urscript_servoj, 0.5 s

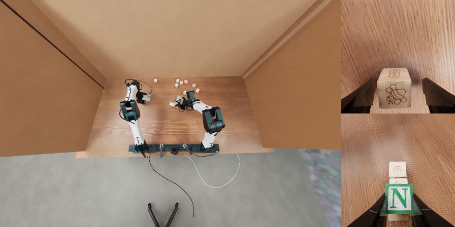R joints 16 116 67 -9 -39 -45, 406 -32 55, 23 70 -68, 95 -31 0, 29. L joints 7 142 119 -73 10 113, 453 290 17, -7 -20 -98, -97 25 2, 61. Camera 27 36 906, 32 -1 -95, -1 -100 1
servoj([0.2817, 2.0233, 1.1627, -0.1500, -0.6814, -0.7863]) # right
rq_move(176) # right
servoj([0.1278, 2.4831, 2.0839, -1.2705, 0.1791, 1.9808]) # left
rq_move(88) # left

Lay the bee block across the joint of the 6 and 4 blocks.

servoj([0.2827, 2.0233, 1.1627, -0.1485, -0.6814, -0.7846]) # right
rq_move(85) # right
servoj([0.1231, 2.4742, 2.0885, -1.2595, 0.1758, 1.9486]) # left
rq_move(86) # left
